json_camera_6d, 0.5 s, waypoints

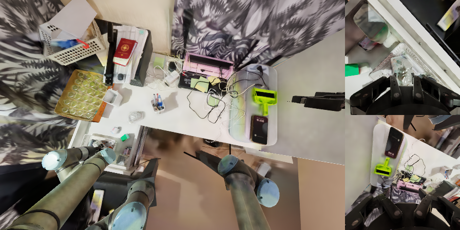R 446 -61 345, -15 -28 95, -98 15 -11, 88. L -508 246 721, -7 20 98, -84 52 -17, 42. Camera 720, 7 -20 -98
{"right": {"position": [0.446, -0.061, 0.345], "rotation": [0.108, 0.948, 0.300, -0.983, 0.146, -0.107], "gripper": 0.088}, "left": {"position": [-0.508, 0.246, 0.721], "rotation": [0.543, 0.829, -0.132, -0.837, 0.522, -0.166], "gripper": 0.042}}

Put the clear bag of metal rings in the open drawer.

{"right": {"position": [0.446, -0.061, 0.344], "rotation": [0.108, 0.948, 0.300, -0.983, 0.146, -0.107], "gripper": 0.088}, "left": {"position": [-0.508, 0.248, 0.727], "rotation": [0.542, 0.830, -0.131, -0.837, 0.521, -0.166], "gripper": 0.058}}
